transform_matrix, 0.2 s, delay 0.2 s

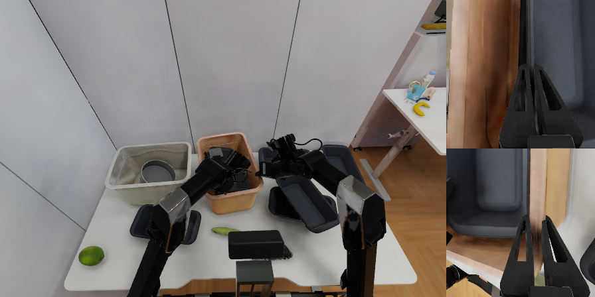R 387 -81 174, 39 51 -76, 14 -85 -50, 12. L 399 78 158, 65 15 -74, 21 -98 -2, 7. Camera -83 43 815, 69 1 -72, -2 -100 -3
right matrix: 0.910 0.144 0.389 0.387 -0.085 -0.853 0.514 -0.081 0.406 -0.501 -0.764 0.174; gripper: 0.012
left matrix: 0.730 0.209 0.651 0.399 0.144 -0.978 0.152 0.078 0.668 -0.017 -0.744 0.158; gripper: 0.007

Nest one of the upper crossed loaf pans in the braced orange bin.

right matrix: 0.910 0.144 0.388 0.387 -0.085 -0.852 0.516 -0.081 0.405 -0.503 -0.764 0.174; gripper: 0.000
left matrix: 0.741 0.209 0.638 0.399 0.128 -0.977 0.171 0.073 0.659 -0.045 -0.751 0.137; gripper: 0.000
